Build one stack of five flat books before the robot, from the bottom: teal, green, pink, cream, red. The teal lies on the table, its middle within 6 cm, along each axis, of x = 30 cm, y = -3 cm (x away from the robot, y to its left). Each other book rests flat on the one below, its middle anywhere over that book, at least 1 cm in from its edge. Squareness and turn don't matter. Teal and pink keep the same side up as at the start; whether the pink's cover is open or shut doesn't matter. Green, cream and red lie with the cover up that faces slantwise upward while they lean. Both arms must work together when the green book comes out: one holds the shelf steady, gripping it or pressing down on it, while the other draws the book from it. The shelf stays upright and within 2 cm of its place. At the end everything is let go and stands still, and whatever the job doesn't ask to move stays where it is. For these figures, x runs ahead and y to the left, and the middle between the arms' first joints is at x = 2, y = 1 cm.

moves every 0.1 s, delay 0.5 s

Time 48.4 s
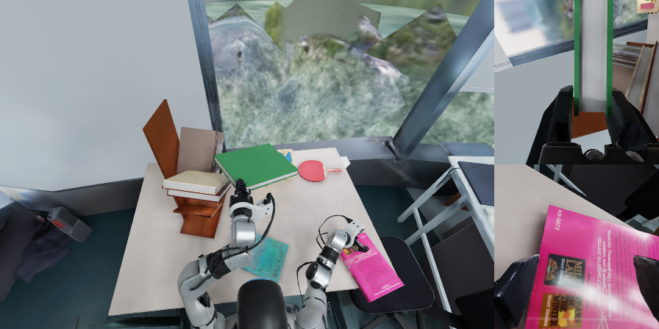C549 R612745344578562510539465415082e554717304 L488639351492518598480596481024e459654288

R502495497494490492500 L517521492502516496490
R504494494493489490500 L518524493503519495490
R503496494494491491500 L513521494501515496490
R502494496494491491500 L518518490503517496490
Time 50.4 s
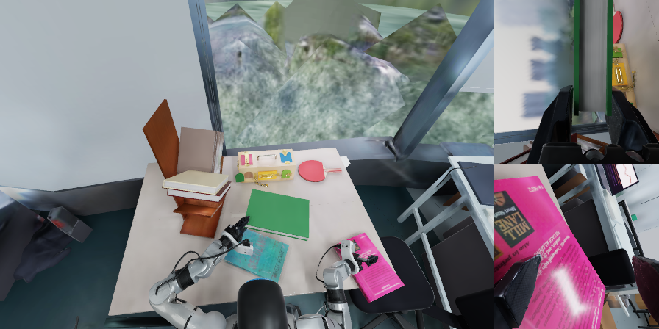C549 R615743328586529542545418465078e567732271 L494695348564514575493599487024e427693287

R499486474500497492500 L493515490502506499490
R498485475501497492493 L493515490502506499490
R497486467499496491493 L490520490501506498490
R495488457496494489500 L484530489500505499490
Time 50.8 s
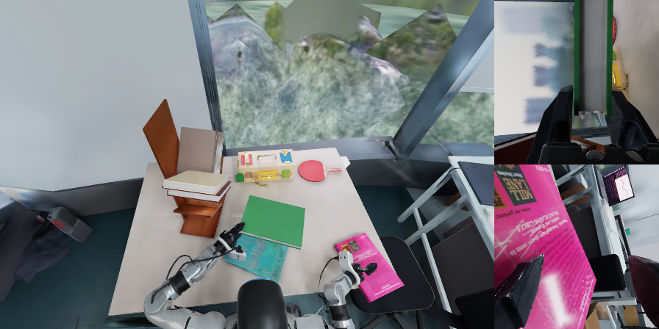C549 R612743320583526549542413475072e568730258 L489703346568512572493599490024e424695281

R498485474500496491500 L491517492500504498490
R498485476500495490493 L491517492501505498490
R497488468498495489493 L488521492501505498490
R495491459495493488500 L485530489500505499490
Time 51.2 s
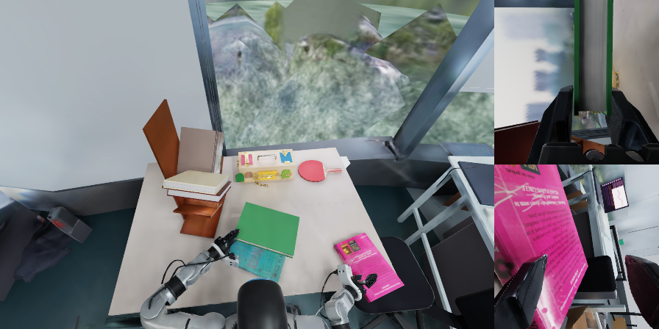C549 R609743310580523555538409483066e567726244 L484712343571512569493599491024e422696277

R495502469495491487500 L487532491500504498490
R497515477494490487500 L491532492500504498490
R499520482494491488500 L494527494499504498490
R502521485493494490500 L497520496
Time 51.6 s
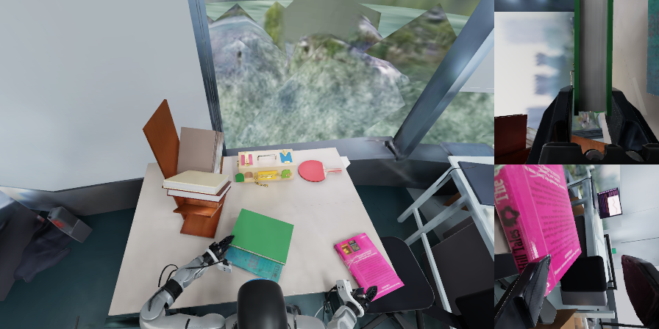C549 R606742299577520561532406489060e563719232 L478721341573512567492599492024e422698275

R504519489494496491500 L500514497
R506516492495497492500 L502510498
R507513491495498493500 L503507498
R507510491495499494500 L503505498500500497490
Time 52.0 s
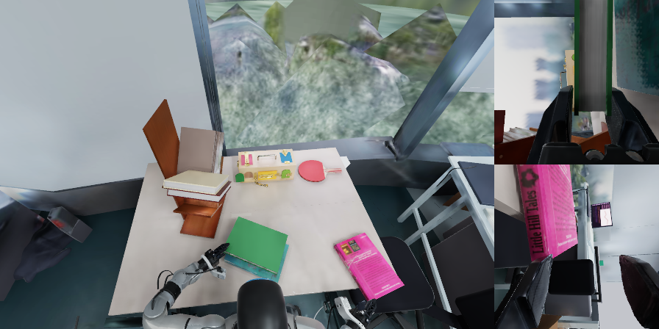C549 R603745290571513569522402496058e559712224 L473734339576512564491599492024e422703275

R507508491495500495500 L503503498500500497490
R507506491496500495500 L503502499
R507505491496500495500 L503501500
R507505491497500496500 L503501499
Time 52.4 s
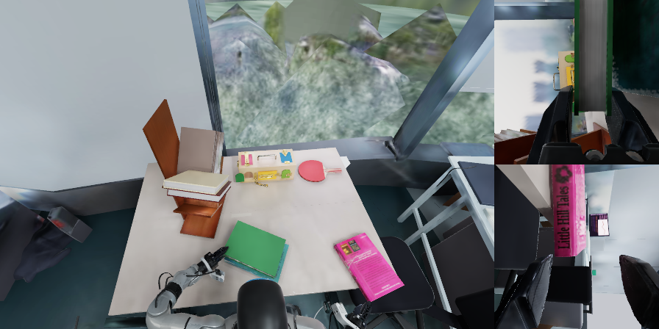C549 R602752290567511573515401501058e560715226 L472741338576513563490599491024e423706277

R507506491497500496500 L503501499
R507503490497501496500 L503500498
R507500490497502496500 L503499498
R507497490497502497500 L503499498
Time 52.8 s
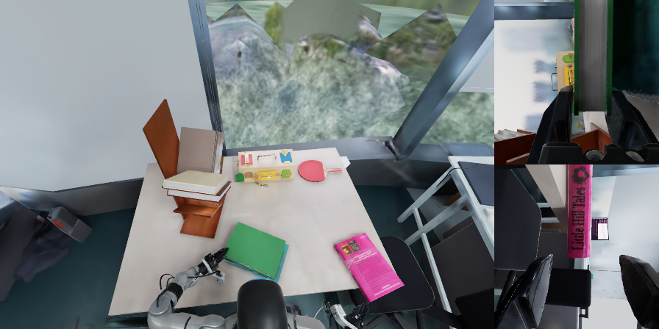C549 R602756290565511575512401504058e561717228 L472743338576513563490599491024e423708277

R507497490498502497500 L503498498
R507497490498502497500e495499496 L503498499
R507497490498502497500 L503498499
R507497492498502497500 L503498499
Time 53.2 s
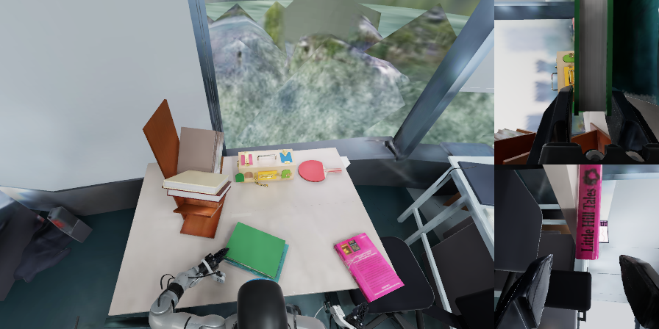C549 R602759290564510576510401505058e561718229 L472744338576512563491599492024e424709277

R505498495 L502498499
R502499497 L501498500
R501500498 L501498501
L500498501
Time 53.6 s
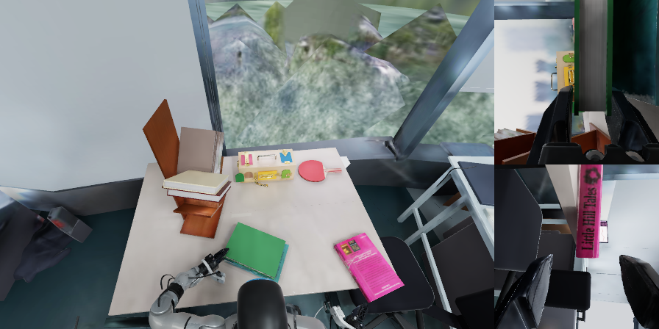C549 R602759289564510576509401506058e560718228 L472744338576512563491599492024e424709277

L500498501
L500498501
hold
hold
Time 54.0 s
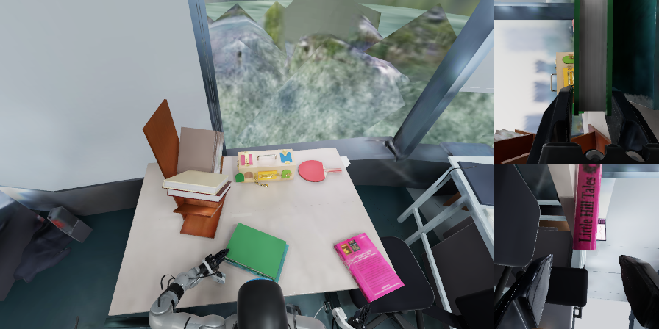C549 R604758288565510575507400507058e560718228 L472744337577512563492599491024e424709277

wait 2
R508500508
R515500516
R520500521 L500499500501500500514
R522500520
R522500519 L500500500500500500512
R522500519 L499502500
R515500512500501501460 L499503500495500508508
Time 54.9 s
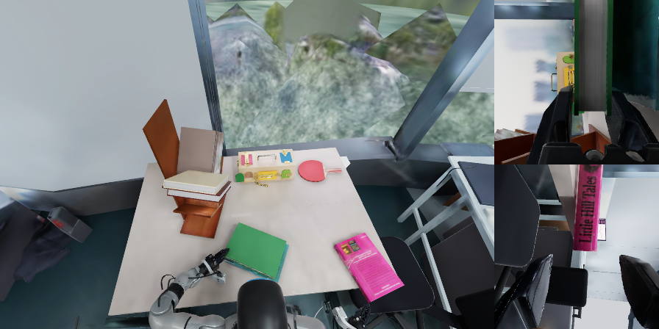C549 R605758290565510575506400507058e561719229 L472744337577512563492599491024e424709277

R508500505500501501460 L498504499490500514507
R503499500501501501460 L499503498487500517510
R501500501500500501471 L500504498486500517508
R500487501501500500472 L500504498487500515511
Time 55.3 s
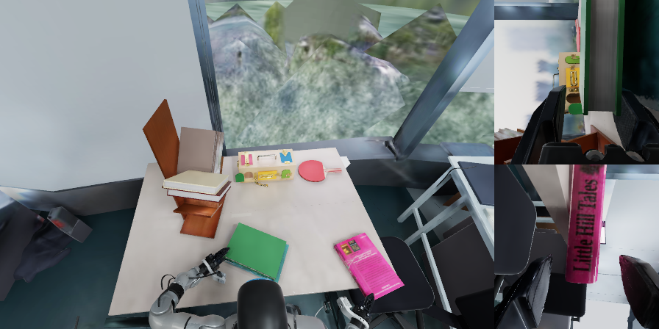C549 R612758298565510576506400508058e565721234 L473743337577510563493599492037e424709277

R500473501503500498472 L499504497488499513507
R500464501505500496490 L498503497490499511500
R501472502505500496490 L499502498494500507500
R501480505505500497490 L492501494497500503500
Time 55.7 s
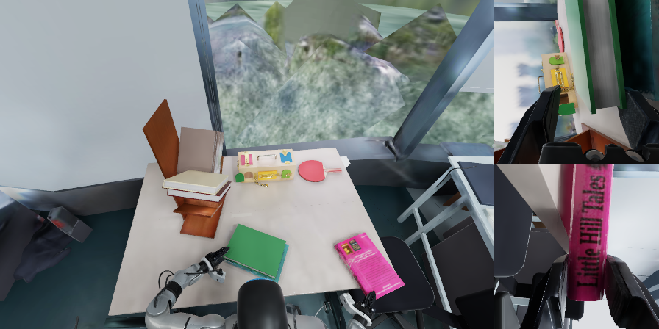C549 R614757300566508575505400506029e566721236 L472744337574530560477595481048e423704277

R501490505504500498490 L486501491
R502493503 L485501488499500501500
R502494502 L488501489
R502493501 L489503490
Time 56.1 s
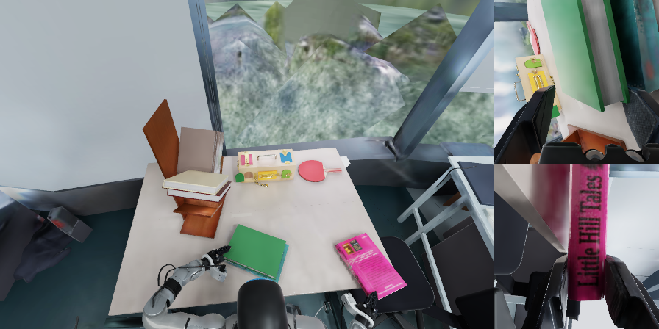C549 R614751299566508575505400506027e566718234 L472745336568548555463588469057e422700276

R501494502 L492503491
R500496502 L492505492
R500498502 L491505492
L491505492498500502500
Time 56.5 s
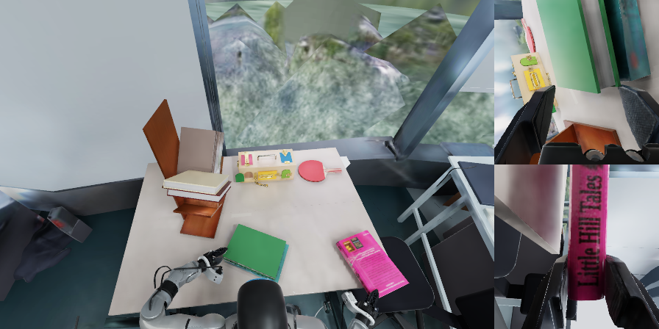C549 R614749299566506575504400504028e566718233 L467745334567550555462586467057e421697274

L490505492498500502500
L493506494
L495506496
L497506497
